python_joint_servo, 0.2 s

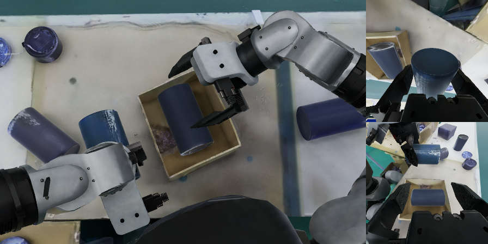R joints -47 -62 35 -9 43 22 62, 251 -53 152, -4 85 -53, 100 4 -1, 82. L joints -121 58 -117 -42 4 5 -58, 197 83 108, 16 4 -99, -3 100 3, 63. Camera 98 9 717, 21 -8 -97, -35 -94 0
right.servo_j([-0.814, -1.087, 0.602, -0.155, 0.756, 0.380, 1.090])
right.gripper.move(0.082)
left.servo_j([-2.113, 1.010, -2.050, -0.725, 0.078, 0.087, -1.016])
left.gripper.move(0.063)

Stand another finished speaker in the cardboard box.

left.servo_j([-2.096, 1.004, -2.024, -0.697, 0.044, 0.101, -1.019])
left.gripper.move(0.048)
